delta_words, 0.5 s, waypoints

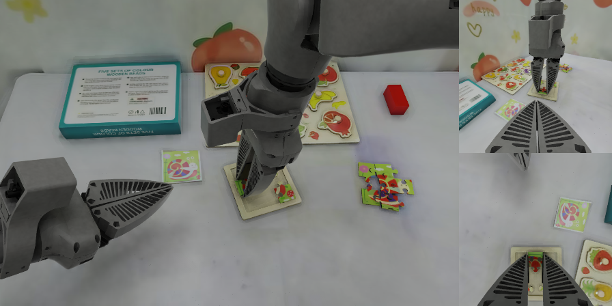R 44 558 300, -13 99 -6, -32 2 95, 27. L -81 485 244, 72 48 51, 58 0 -82, 0. Camera 584, 2 84 54, 100 -3 0

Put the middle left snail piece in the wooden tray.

R down 3 tipaway 0 close 3 L right 0 tipaway 0
